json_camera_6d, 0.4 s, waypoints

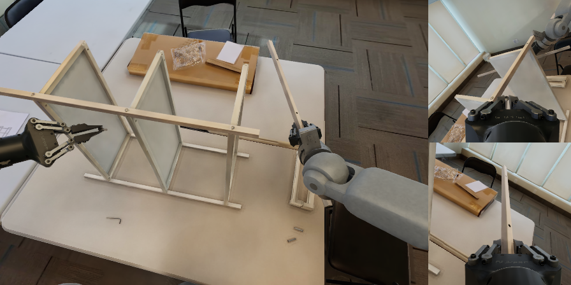R 280 -66 837, 10 -48 87, 92 -29 -26, 23. L -242 -28 525, 76 -28 59, 33 94 2, 9. Camera 1000, 0 -54 -84
{"right": {"position": [0.280, -0.066, 0.837], "rotation": [-0.377, -0.830, -0.412, 0.921, -0.289, -0.261], "gripper": 0.023}, "left": {"position": [-0.242, -0.028, 0.525], "rotation": [0.565, -0.184, -0.804, 0.332, 0.943, 0.017], "gripper": 0.009}}

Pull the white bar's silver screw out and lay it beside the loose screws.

{"right": {"position": [0.269, 0.061, 0.940], "rotation": [-0.243, -0.906, -0.347, 0.933, -0.121, -0.340], "gripper": 0.000}, "left": {"position": [-0.185, 0.031, 0.560], "rotation": [0.502, 0.065, -0.862, 0.068, 0.991, 0.114], "gripper": 0.003}}
